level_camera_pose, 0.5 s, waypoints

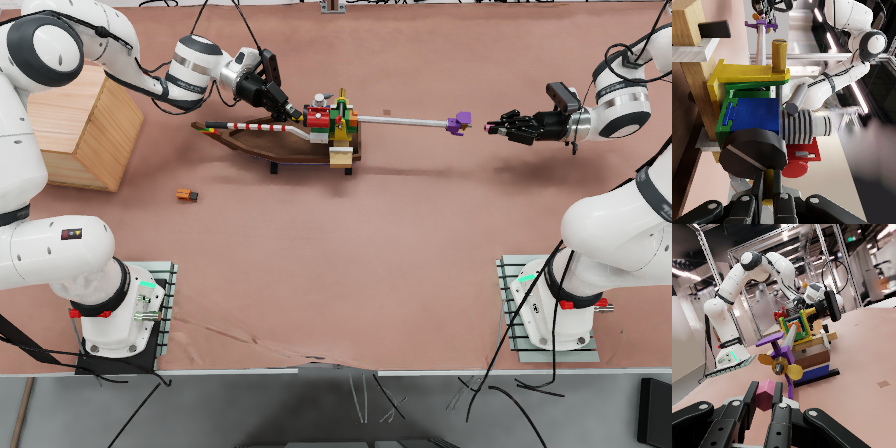R 398 871 613, -100 -1 -4, -5 40 92, 17. L -102 849 633, 80 -3 -60, -1 -100 4, 12. Camera 1027, 0 93 37, 100 0 0
R599718403400499496495540592017 L475712408580497440499400504012

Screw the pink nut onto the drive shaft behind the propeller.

R594717404400500500500540592000 L475712408580497440499400503000
